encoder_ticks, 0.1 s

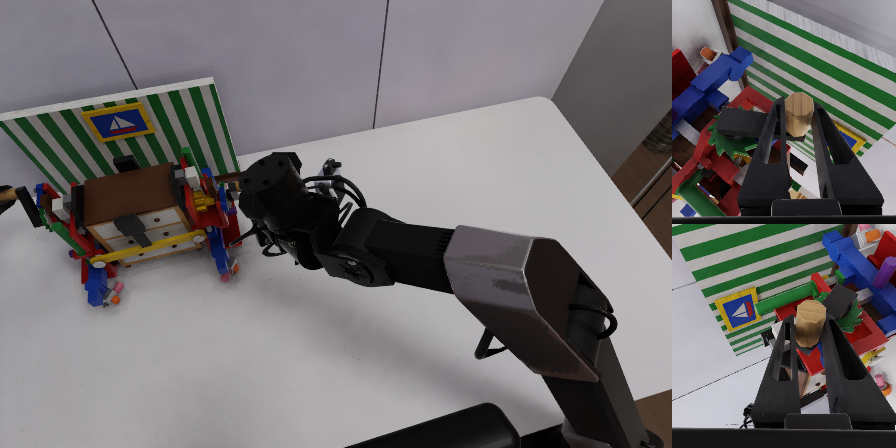R joints 47 126 -100 0 -23 108, 447 54 167, 84 34 -42, -45 -1 -89, 15. L joints 16 118 -99 21 -35 -78, 518 383 164, 74 -37 -56, 60 0 80, 15. Camera 58 25 663, 51 -13 -85, -26 -97 0
2588,3482,905,2044,1788,3282,15,2231,3394,921,2282,1650,1159,15

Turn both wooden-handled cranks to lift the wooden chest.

2589,3481,903,2045,1786,3275,0,2231,3394,921,2282,1649,1157,0
